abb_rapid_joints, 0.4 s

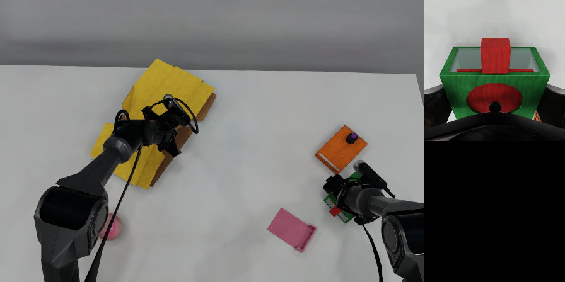R joints 2 120 -46 -60 21 113, 338 -329 27, 24 -28 -93, 76 65 1, 83. L joints -15 126 -85 -14 26 54, 491 150 114, 45 -24 -86, 77 59 24, 3. Camera 37 43 1065, 41 0 -91, 2 -100 1
T_ROB_R: MoveAbsJ [2.2,119.9,-46.4,-59.8,20.9,112.7], vmax, fine, tool0;
T_ROB_R: g_MoveTo 83.2;
T_ROB_L: MoveAbsJ [-15.1,125.7,-84.7,-14.3,26.3,53.9], vmax, fine, tool0;
T_ROB_L: g_MoveTo 2.6;

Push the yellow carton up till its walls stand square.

T_ROB_R: g_MoveTo 42.4;
T_ROB_L: MoveAbsJ [-26.9,130.6,-95.6,13.5,32.1,-0.9], vmax, fine, tool0;
T_ROB_L: g_MoveTo 0.0;
